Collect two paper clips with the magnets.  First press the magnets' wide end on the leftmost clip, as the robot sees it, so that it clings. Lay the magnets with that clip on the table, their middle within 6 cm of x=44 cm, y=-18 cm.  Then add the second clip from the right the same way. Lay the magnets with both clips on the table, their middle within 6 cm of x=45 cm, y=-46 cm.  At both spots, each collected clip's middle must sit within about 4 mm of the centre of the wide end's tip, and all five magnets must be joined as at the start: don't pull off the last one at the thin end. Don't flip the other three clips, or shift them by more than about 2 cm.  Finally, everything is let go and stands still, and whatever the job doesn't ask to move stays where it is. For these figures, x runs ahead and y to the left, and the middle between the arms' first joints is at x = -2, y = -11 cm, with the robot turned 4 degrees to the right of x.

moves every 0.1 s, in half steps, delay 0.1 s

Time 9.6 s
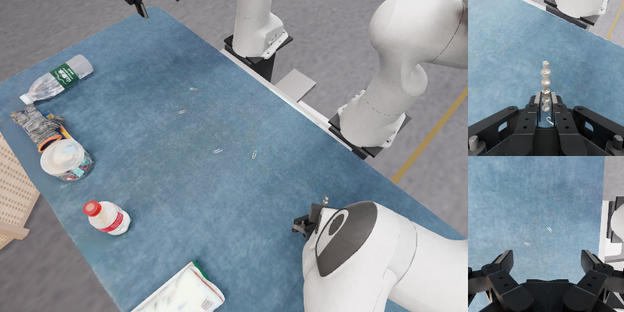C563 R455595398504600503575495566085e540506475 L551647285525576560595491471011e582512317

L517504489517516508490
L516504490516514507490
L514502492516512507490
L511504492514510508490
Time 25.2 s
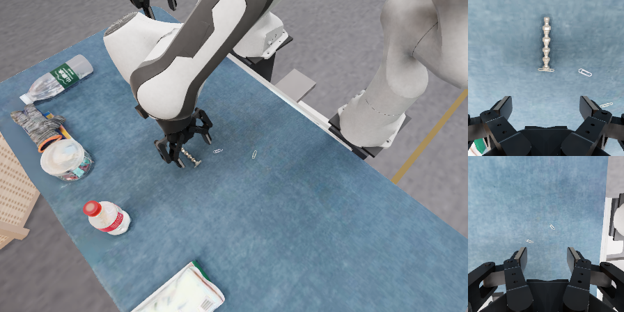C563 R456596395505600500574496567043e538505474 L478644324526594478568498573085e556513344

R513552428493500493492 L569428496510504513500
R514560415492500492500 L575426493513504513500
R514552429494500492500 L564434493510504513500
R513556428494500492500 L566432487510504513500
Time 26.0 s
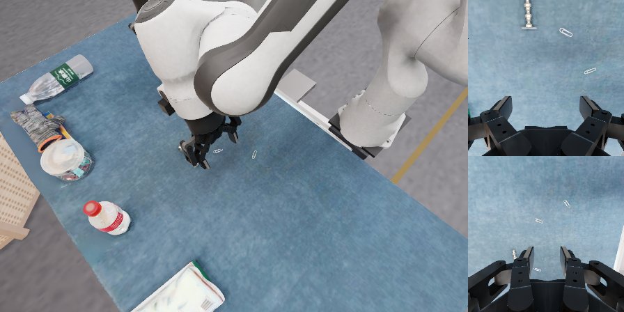C563 R460610376510599493572497569034e525500464 L495631318522597486568495573085e576502351

R508554421494500492500 L572438484507504516500
R510560414492500492500 L578436482508504517500
R508552426493498493500 L566444484507504516500
R508558426493496493500 L569442484507504516500
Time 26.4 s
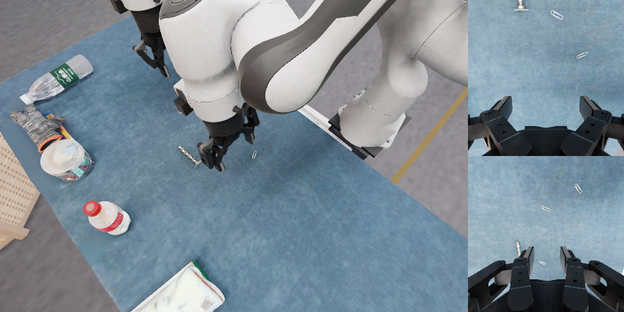C563 R462617367513599489573498568034e519499456 L504625313519598489569494572085e585500356

R507560425492496492500 L572442484507504516500
R508566418490496490500 L578440482507504516500
R506556432493496493500 L569448487506504514500
R506562429493496493500 L572448487506502514500
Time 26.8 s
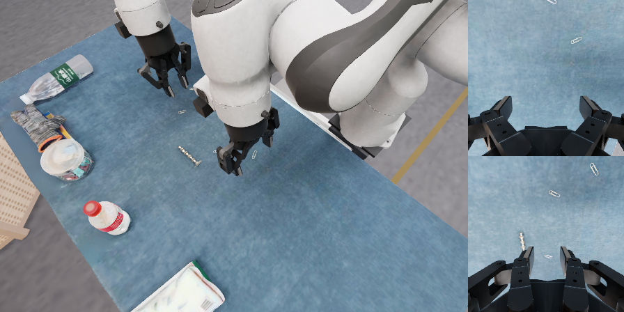C563 R464624358517597485572498569034e512499447 L512619308516598492569495572085e595499361

R506566426493496493500 L575448487507504516500
R507572419490496493500 L581446484508504514500
R506562432492496494500 L566452490507504516500
R504568434493496493500 L568452489507502516500
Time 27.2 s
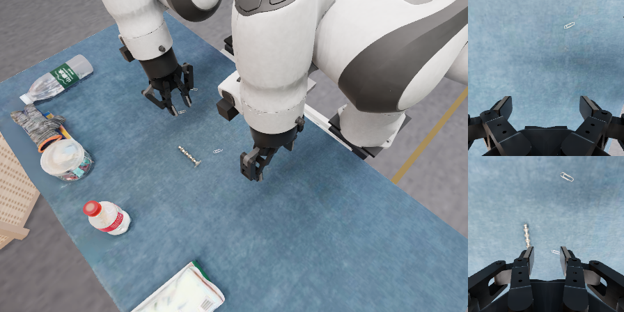C563 R466632349520596482571498570034e506500436 L522614304513599496570494571085e603499365

R506572432492496494500 L569452490507504516500
R504578428492496494500 L575452487508504517500
R504568439493496496500 L564458493507504516500
R504568445493496496500 L557464494506504517500
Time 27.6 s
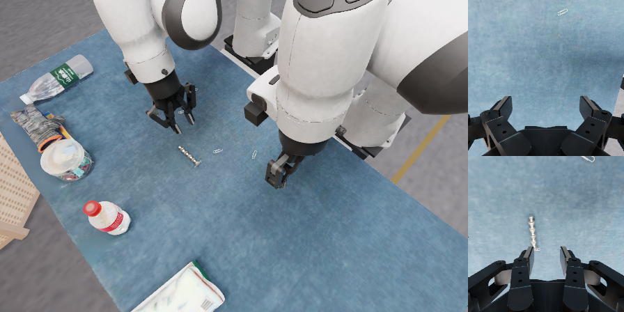C563 R467641341523595479570499571034e501504426 L532609299511599499570493571085e610500369

R501562453493498496500 L548468500506504517500
R500556458493498496500 L541472501506504514500
R499548465494498497500 L535474504506504514500
R497542469 L528478506504504513500
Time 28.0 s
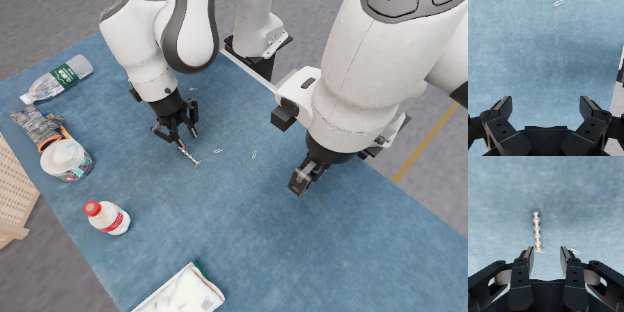C563 R468649337526594477569499572034e496507419 L538607295509600501570493571085e614501372

R496536473 L524480507503504514500
R496532479496500499500 L520482508501504513500
R496530482 L520482508501506513500
R494530486 L518484510501506513500
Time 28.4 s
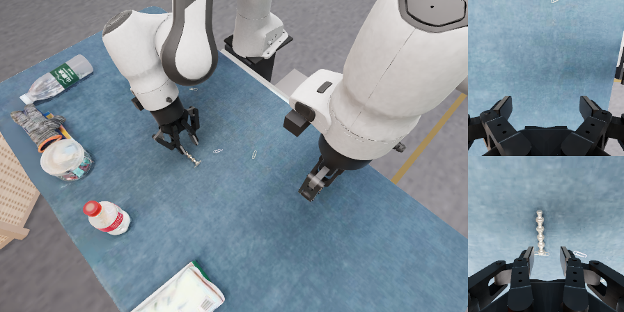C563 R469652334527593476569499572034e494510415 L541606294508600503570493571085e615501372

R494530486496500499500 L520484508501506513500
R494528486 L518484510501504513500
R493522487 L513484513500504511500
R493518487 L508484517500504511500
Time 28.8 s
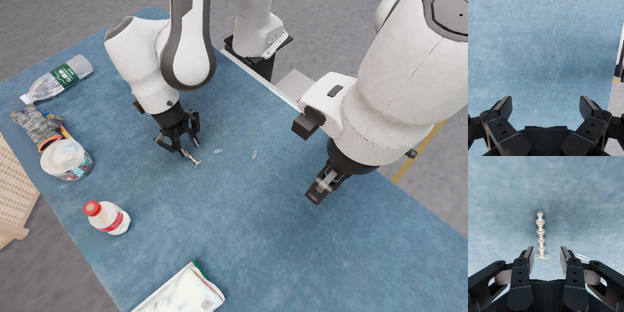C563 R469655334527593476569498572034e493511414 L543606292507600504570493571085e616501372

R494512489 L504486518499506510500
R494510489 L504486518499506510500
R496510490 L504486518499506510500
R496510490 L504486518499506510500
R496510490 L504486518499506510500
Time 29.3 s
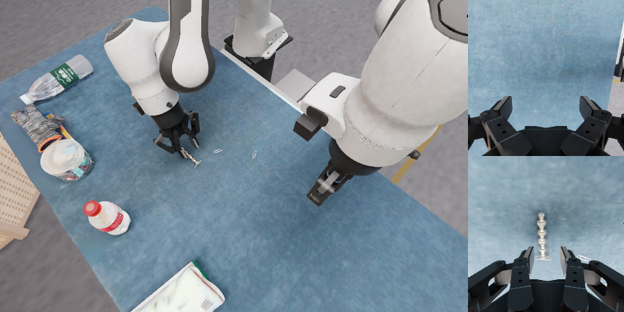C563 R468655334527593476569498572034e493511413 L544606292507600504570493571085e617501373

R496510490 L503486517499504510500
R496510490 L501486513499502510500
R496510493 L499488507499500507500
R496510496 L499490501
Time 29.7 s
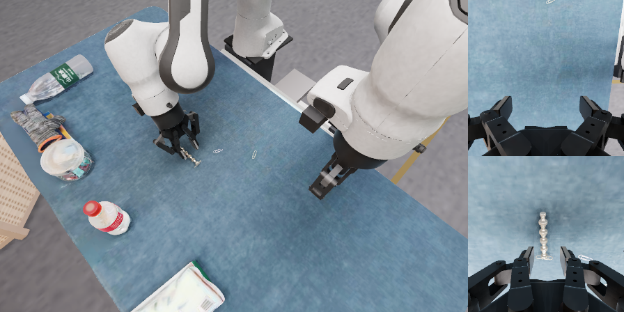C563 R468656333527593475569499572034e492512413 L544604295503600504572495569085e619502376

R497506497 L496496499
L494498497
L494498497
L493498496
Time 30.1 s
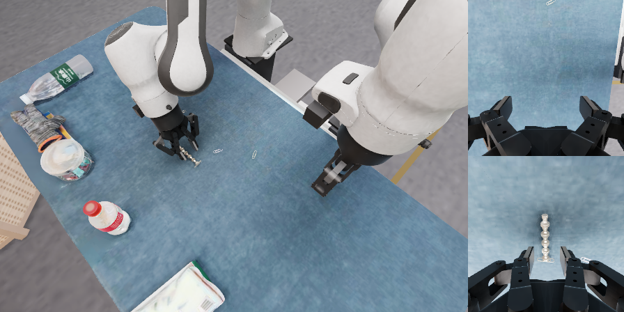C563 R468656333527593475569499572034e492512412 L545604295503600503572496570085e620503377

L493498496
L493498496
L493498496
L493498496
L493498496
L493498496
L494498494
L494498494
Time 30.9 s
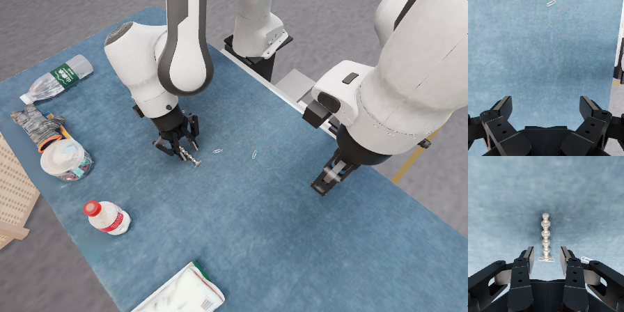C563 R468656333527593475569500572034e492512412 L544604295502600504572496570085e620503377

L496498493
L496498493
R501510499 L496498493
R501518496 L497498494
R501522496 L496500496
R501522496 L497500497
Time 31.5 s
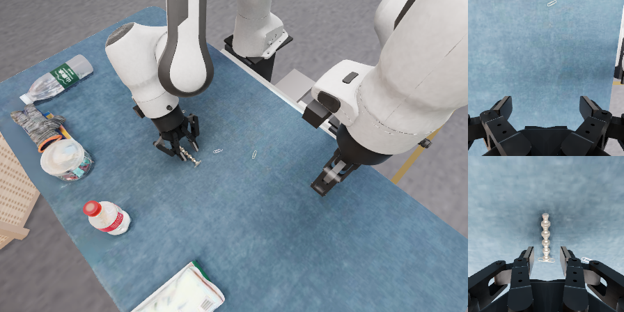C563 R468658332527593474569500572034e491513411 L544604295502600503572496570085e620503377

R499518496
R499512496
R499506496
R499504496
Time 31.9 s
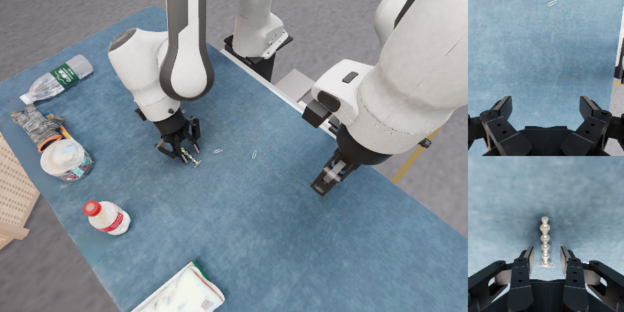C563 R468660332527593475569499572034e490514410 L544603295502600503572496570085e620503377

R499502496499498501466
R497502497499498501466
R499502499500500500467
R499502499500500500484
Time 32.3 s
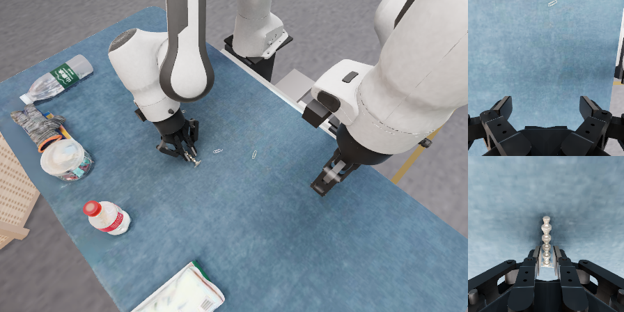C563 R468660332527593474569500572011e490514410 L544603295502600503572496570085e620503377

R500504500500500500489
R500502500500500500489
R500502500500500500489
hold
